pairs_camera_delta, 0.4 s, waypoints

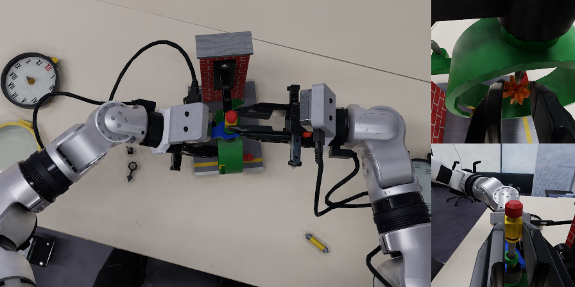R 28 -28 650, -100 -6 -1, 6 -98 21, 15. L 15 -2 776, 88 15 45, -6 98 -21, 22. Camera 848, 0 -20 -98

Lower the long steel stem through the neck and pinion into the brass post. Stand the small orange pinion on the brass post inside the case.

R: position x=+0 y=+2 z=+9 rotation rx=-0.1 ry=+0.4 rz=-0.6 grip=-15 | L: position x=+0 y=+0 z=+0 grip=-22
